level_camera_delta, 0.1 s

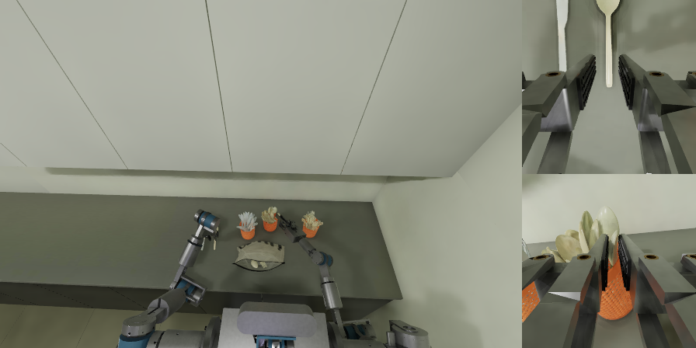R 93 1154 709, -46 31 83, 87 35 34, 10. L -295 1211 596, -2 98 17, 100 2 5, 24. Camera 1283, -1 74 67, 100 1 0

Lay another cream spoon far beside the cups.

R500500500500500500490 L500500500500500500502
